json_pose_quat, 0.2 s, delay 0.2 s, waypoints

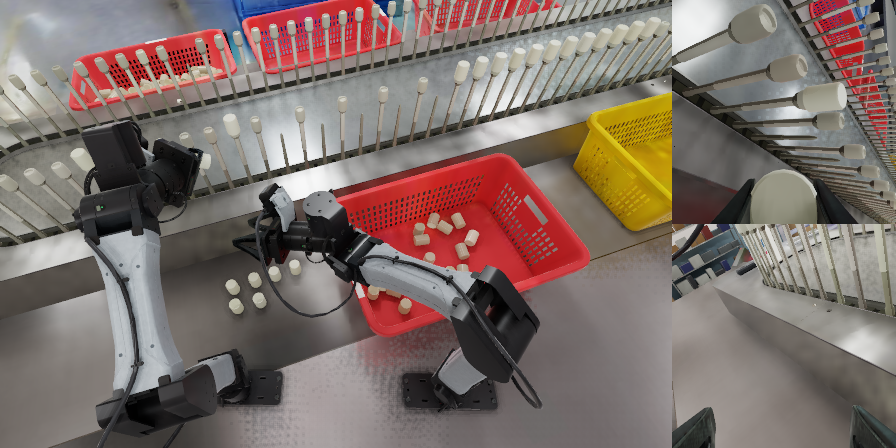R 246 189 271, 16 97 -16, 91 -21 -37, 65. L 335 277 382, 85 -12 -51, 43 -41 80, 27. Camera -116 -4 874, 54 3 -84, 2 -100 -2
{"right": {"position": [0.246, 0.189, 0.271], "rotation": [0.507, -0.662, -0.374, -0.407], "gripper": 0.065}, "left": {"position": [0.335, 0.277, 0.382], "rotation": [0.308, 0.746, 0.447, 0.386], "gripper": 0.027}}

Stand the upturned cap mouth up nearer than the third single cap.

{"right": {"position": [0.253, 0.179, 0.302], "rotation": [0.621, -0.583, -0.349, -0.391], "gripper": 0.066}, "left": {"position": [0.292, 0.258, 0.390], "rotation": [0.455, 0.658, 0.502, 0.328], "gripper": 0.023}}
